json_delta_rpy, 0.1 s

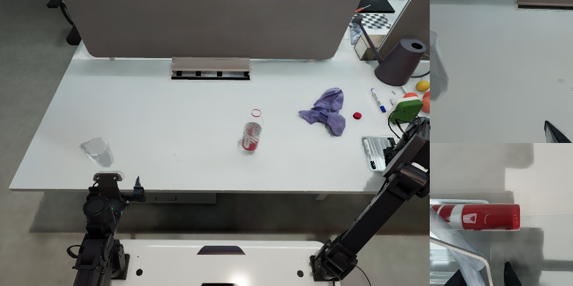R 327 -617 15, -2 -17 -99, -100 8 1, 25. L 234 303 104, 95 1 -32, 1 -100 1, 88. Camera -123 20 841, 56 0 -83, 1 -100 1

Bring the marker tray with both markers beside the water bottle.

{"right": {"position": {"x": 0.2, "y": -0.3, "z": 0.7}, "rotation": {"roll": -0.1, "pitch": 0.1, "yaw": 0.1}, "grip": 0.06}}
